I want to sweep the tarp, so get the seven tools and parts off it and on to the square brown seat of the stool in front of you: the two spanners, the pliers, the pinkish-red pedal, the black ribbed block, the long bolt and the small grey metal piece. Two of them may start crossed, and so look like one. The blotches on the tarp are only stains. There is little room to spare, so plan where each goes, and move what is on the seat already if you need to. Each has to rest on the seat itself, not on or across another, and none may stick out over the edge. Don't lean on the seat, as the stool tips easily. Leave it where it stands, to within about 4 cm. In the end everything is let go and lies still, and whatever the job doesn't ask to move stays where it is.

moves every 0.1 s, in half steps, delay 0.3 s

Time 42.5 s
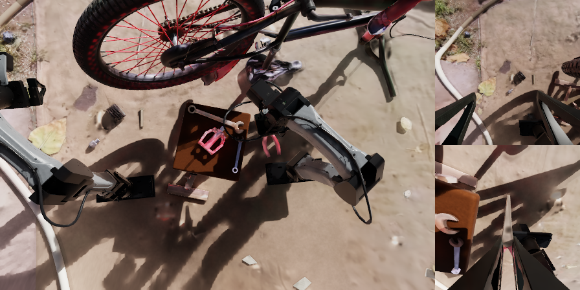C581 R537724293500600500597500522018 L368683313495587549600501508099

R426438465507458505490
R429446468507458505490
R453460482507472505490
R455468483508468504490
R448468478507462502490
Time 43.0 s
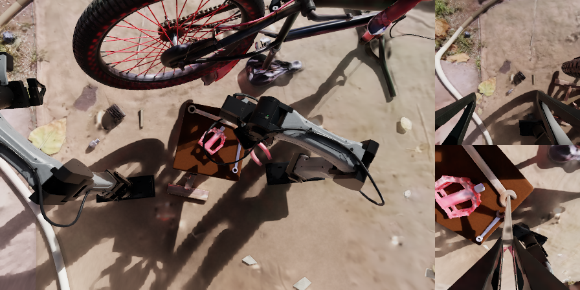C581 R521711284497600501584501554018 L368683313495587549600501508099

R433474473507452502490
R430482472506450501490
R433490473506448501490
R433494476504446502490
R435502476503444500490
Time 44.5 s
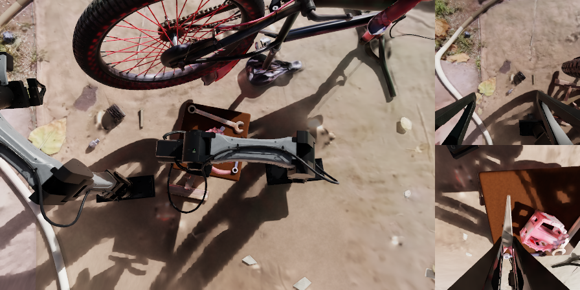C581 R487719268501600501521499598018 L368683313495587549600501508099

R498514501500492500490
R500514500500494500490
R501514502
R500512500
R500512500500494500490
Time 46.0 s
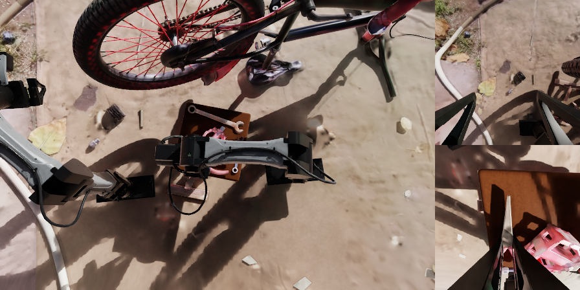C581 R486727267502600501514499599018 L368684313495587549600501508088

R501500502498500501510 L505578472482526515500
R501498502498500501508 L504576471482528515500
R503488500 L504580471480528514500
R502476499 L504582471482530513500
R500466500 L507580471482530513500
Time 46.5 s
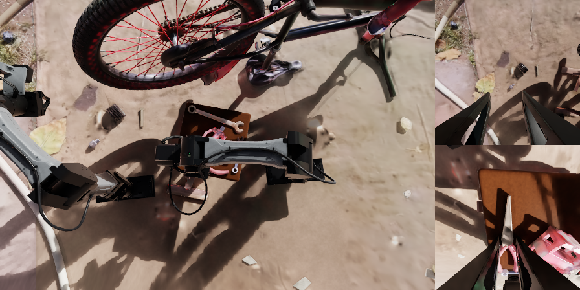C581 R485728267502600501513499599028 L368700310498592540600503497052

R499450493 L507580471483530514500
R500442484498502507500 L505580472483532514500
R503440479498502507500 L508580472483532511500
R515440462496504511540 L508580472482532510500
R525438445495506512540 L511582473482532510500
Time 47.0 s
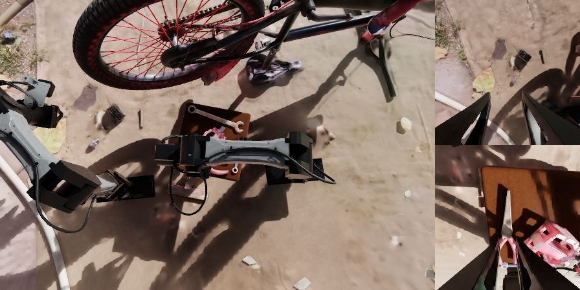C581 R487724267504600501512499599028 L369718305499596529598507480052

R535436436493506514540 L509582474482534510500
R542440431492508515531 L510584471480534507500
R546450430492510512519 L510586471480534507500
R553460429491510508505 L510592471478534505500
R556470430491510505500 L511594470477534504500
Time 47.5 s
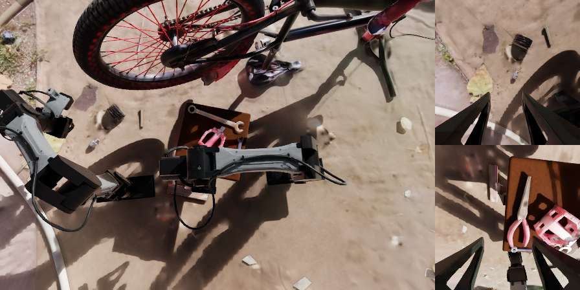C581 R491716258500600500509500600086 L370734300499598521592509462052

R556474430491512502500 L510592468476534502500
R557476431491512502500 L511592467477534501500
R557478431491514502500 L511592467479534500500
R559480433493514504500 L513592468480532501500
R559482433493514504500 L514590470480530501500
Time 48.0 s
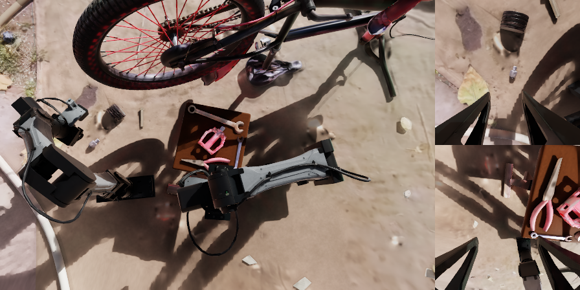C581 R499709242494600496507504600097 L371751296499599510583506445052

R557484434491514502500 L514582473483524498500
R552484438491514505500 L512572477486518499500
R546486446491514505500 L510562481489512499500
R533488459491516505500 L510550484490510498500
R527488470494516505500 L510532484490508498500
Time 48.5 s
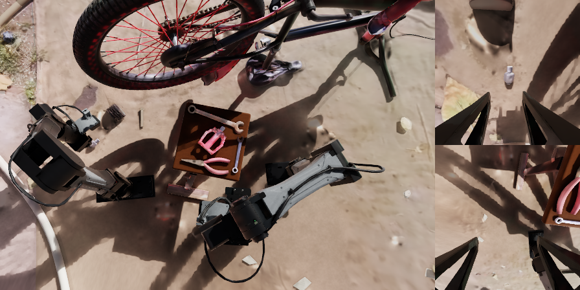C581 R511707226492599493507508599097 L371769293500600502574502432052

R522490474494514505500 L510518487493506498500
R519490479494512505500 L508510488494504499500
R514490486497510505500 L509510489494504499500
R512490490497510505500 L509510489494504499500
R509490492497508505500 L509510489494504499500
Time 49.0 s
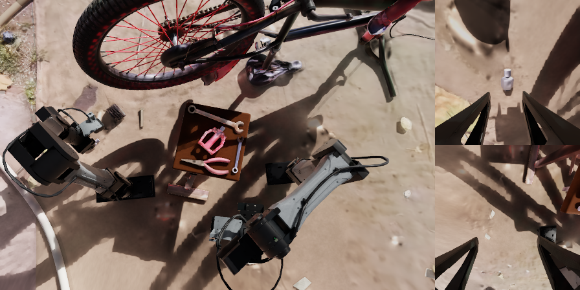C581 R517706217491599489509512599097 L371775292500600500572500430052

R508490494498508507500 L508508491
R508490494498508507500 L505506493
R506490495498508507500 L500504497
R503490500498508507500
R498492504498508507500
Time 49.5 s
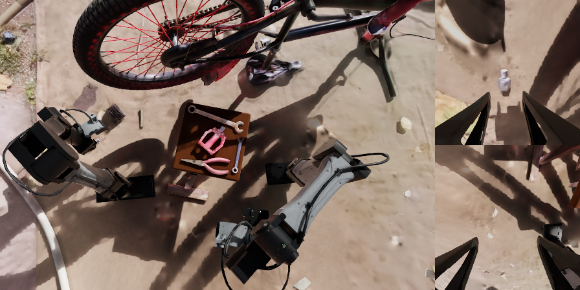C581 R520705213490599487509514599097 L372776291500600498571498429052

R498492507499508506500
R498492510499506506500
R499492508499506506500
R499492508501506504500
R498494507500504503500
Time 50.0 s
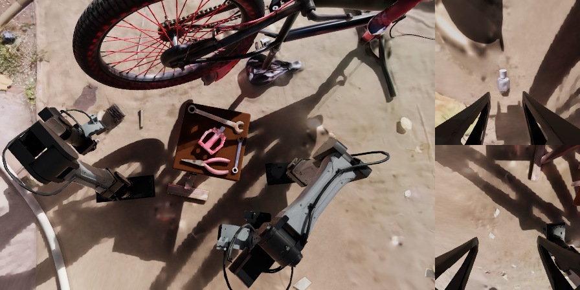C581 R521705211489598487510515598097 L373776290500600497570498429052

R498496504
R498498504
R500498503
hold
hold
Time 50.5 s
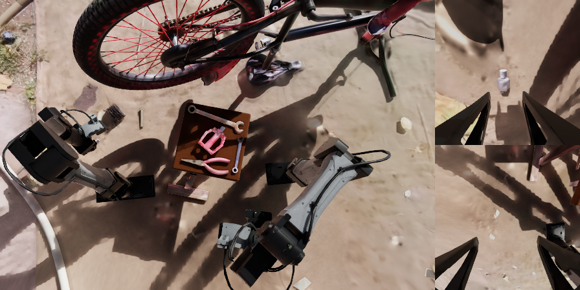C581 R521704212487598487512515598097 L373776290500600497570498429052

hold
L494508502500504500500
L488518505500508500500
L490526503500508500500
L493526504
L494516502
L499514498
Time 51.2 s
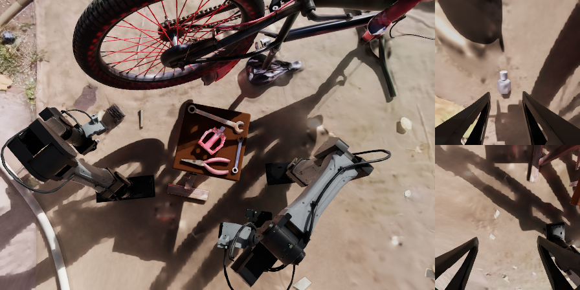C581 R521704212487598487512515598097 L372778291501600497568498427052

L500514497
L501518494
L502516493
L504516492
L503516495
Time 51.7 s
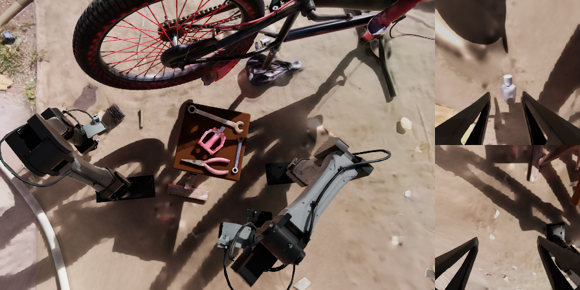C581 R521704212487598487512515598097 L371782292499600498567499426052

L503512495
L504506492
L502502493
L501502494
L501502494
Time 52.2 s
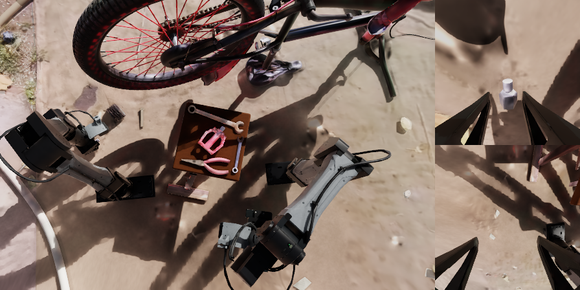C581 R521704212487598487512515598097 L371785292500600498567499426052

L502502496
L502502496
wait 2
L500500497500498500460
L500500497500498500460
L499500498500498500471
L498500501500498500475
L498500501500498500475
L498500501500498500475
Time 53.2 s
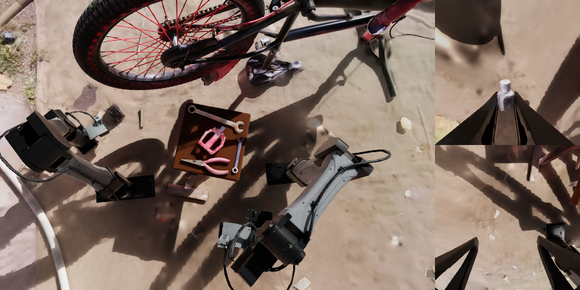C581 R521704212487598487512515598097 L372785291500600497567498425026

L503468500
L507436499502500499490
L531404506505504503490
L545388520515506508490
L575396518515508508490
L597410510514506504490
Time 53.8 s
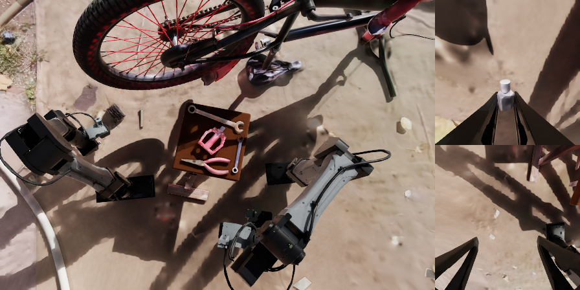C581 R521704212487598487512515598097 L374781289503600494567493426026

L607420507514504501490
L609422505514502501490
L611424509516500500490
L613424507514498498490
L613424507512494498490
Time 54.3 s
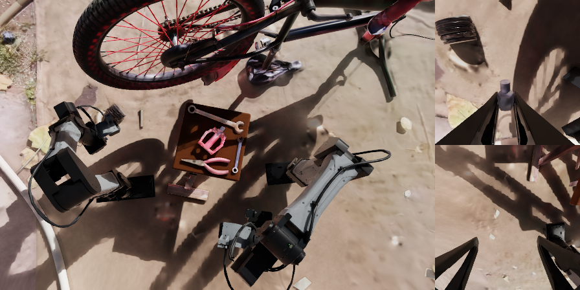C581 R521704212487598487512515598097 L391761289498600500559501419026

L608418514513490497490
L602406529514488498490
L602398532514486498490
L601396530510486499490
L600398529506488498490
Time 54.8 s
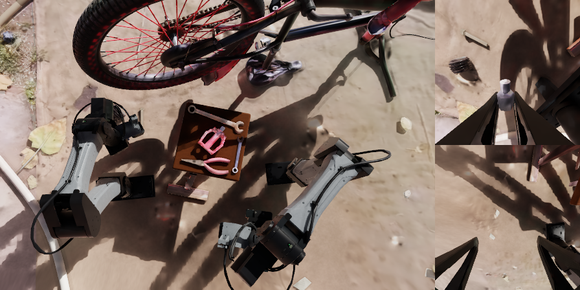C581 R521704212487598487512515598097 L415748287499600502551502414026

L604402531503490497490
L608406530503494497490
L600422526503494497490
L592436522503494497490
L585444518503496497490
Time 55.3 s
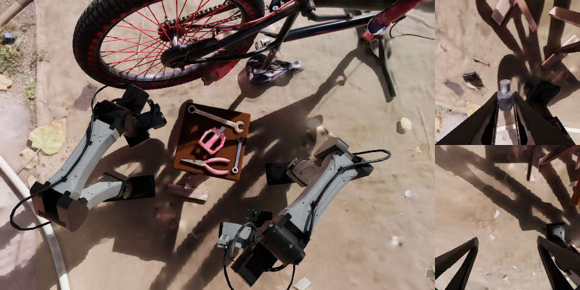C581 R521704212487598487512515598097 L436730291499600501549501413026

L558458514505496496490
L560462512505496496490
L569460510
L588458512502500496490
L563468507
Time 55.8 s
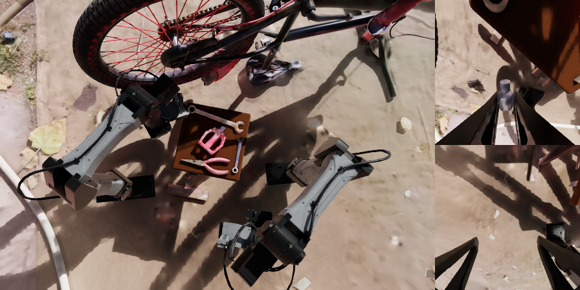C581 R521704212487598487512515598097 L452721295498600499548500413026

L565472506503498495490
L573472507
L585472508503500495490
L562478503
L550488500
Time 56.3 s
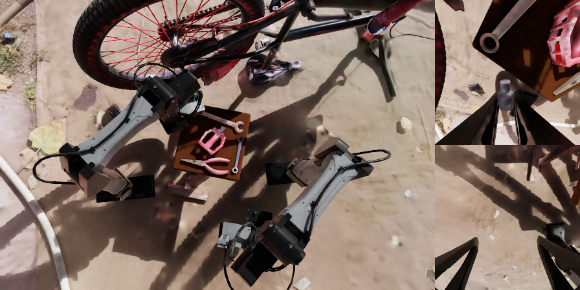C581 R521704212487598487512515598097 L465718298497600499548500412026

L544492500501500494490
L547496500
L544498500
L536490496502500493490
L527490495504500492490
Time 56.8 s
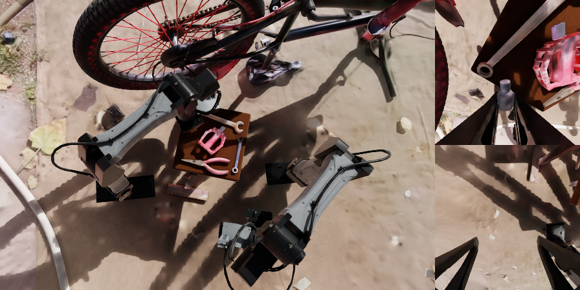C581 R521704212487598487512515598097 L475718299496600498547500412026

L523492496504500492490
L520498496504500492490
L516504494
L512510490
L510510487
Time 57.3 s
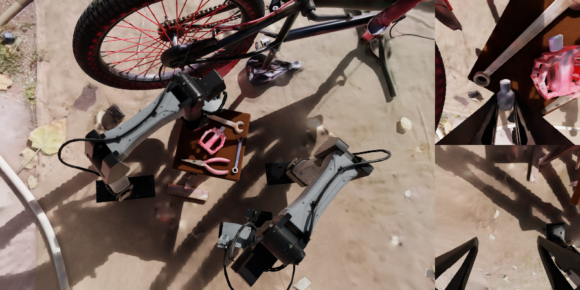C581 R521704212487598487512515598097 L479720300496600498547500412026

L510502487
L508496488
L509492489
L509492489
L509492489
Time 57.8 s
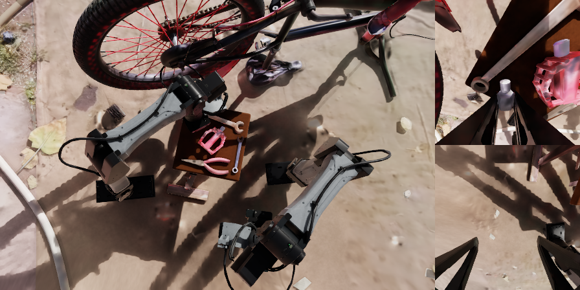C581 R521704212487598487512515598097 L480723300497600499547500412026

L509492489
L508492491
L505492493
L503492497
L502492499
L500492500
L500494500
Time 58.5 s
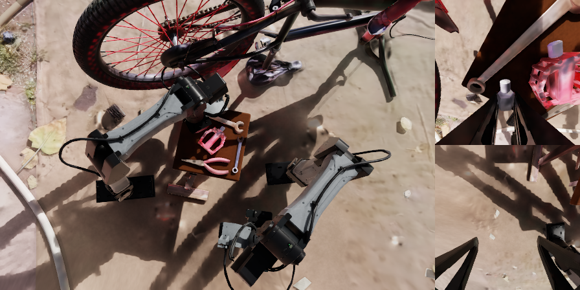C581 R521704212487598487512515598097 L481723299497600498547499412026

L500494500
L500494500
hold
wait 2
L497504497
L498508494
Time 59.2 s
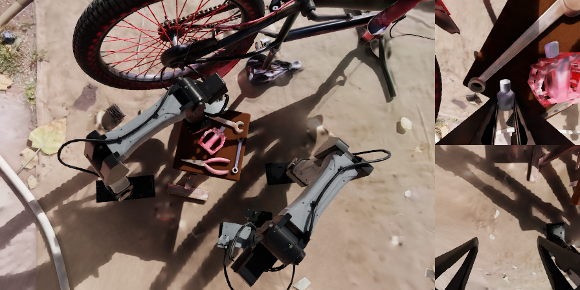C581 R521704212487598487512515598097 L481722299499600499547499412026

L498514494
L499518496
L497520497
L496518498
L496512498
L499504498
L499502498
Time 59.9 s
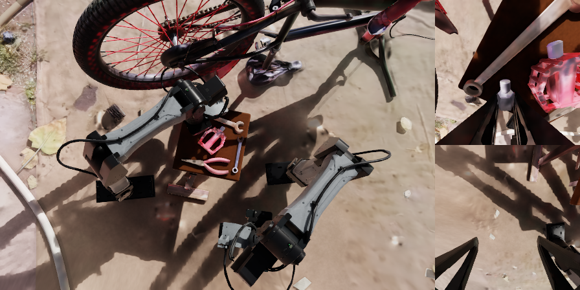C581 R521704212487598487512515598097 L481725298499600499547499412026

hold
L497502500498500501514
L499502498498500501510
L500502500498500501508
hold
hold
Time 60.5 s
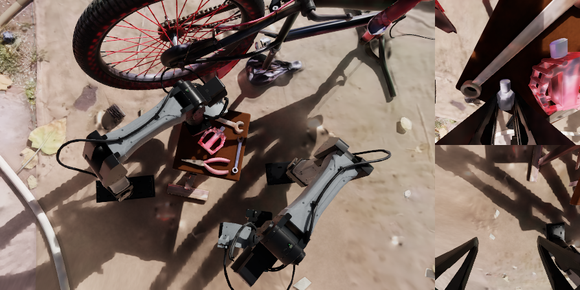C581 R521704212487598487512515598097 L481725298499600499547499412032

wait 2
L500484500
L501466502
L494440505506498498500
L488424507512494495500
L460438505519488495500
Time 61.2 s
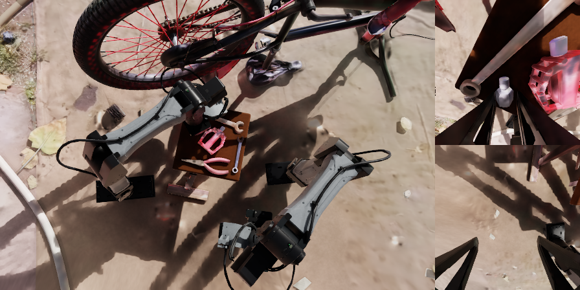C581 R521704212487598487512515598097 L480724298498600498547499412036

L437446506529480491500
L424462503529478494500
L417494512527472498500
L413522521524468501500
L415532519521470503500
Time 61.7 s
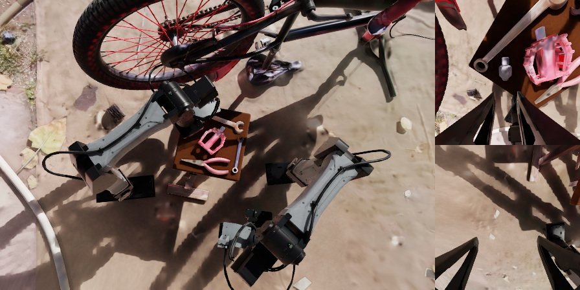C581 R521704212487598487512515598097 L474713295503600505551503414036

L419540521521470503500
L423548523520468502500
L423558523518468503500
L427564522518468503500
L430568519520468502500
